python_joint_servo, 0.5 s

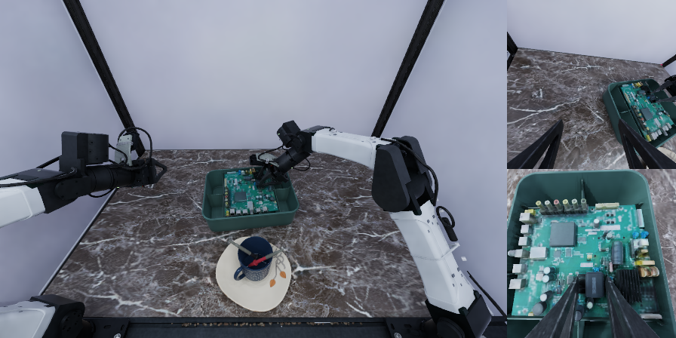R joints 33 138 121 -50 -41 -56, 412 -19 98, -9 73 -68, 99 10 -2, 34. L joints -14 66 46 -14 6 -14, 353 302 202, 80 -28 -54, -15 -95 27, 74. Camera -86 2 578, 76 1 -65, 0 -100 -1
right.servo_j([0.580, 2.412, 2.112, -0.865, -0.722, -0.973])
right.gripper.move(0.034)
left.servo_j([-0.252, 1.148, 0.810, -0.236, 0.098, -0.249])
left.gripper.move(0.074)

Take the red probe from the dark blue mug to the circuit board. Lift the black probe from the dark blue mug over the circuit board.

right.servo_j([0.646, 2.136, 1.847, -0.971, -0.686, -0.457])
left.servo_j([-0.382, 1.251, 0.995, -0.623, 0.204, -0.322])
left.gripper.move(0.045)
